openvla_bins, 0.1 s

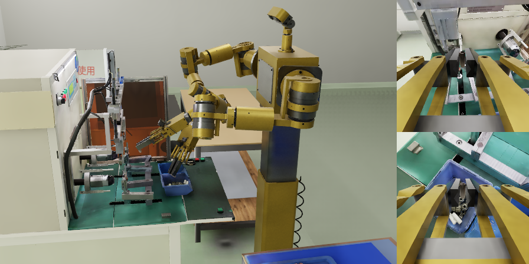R -116 179 1913, -43 90 -8, -68 -26 69, 10. L -241 56 1768, -86 49 13, -4 -33 94, 10. Camera 917, 0 -94 -34

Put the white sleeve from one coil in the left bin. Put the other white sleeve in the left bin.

128 128 128 128 128 128 17 128 128 128 128 128 128 13
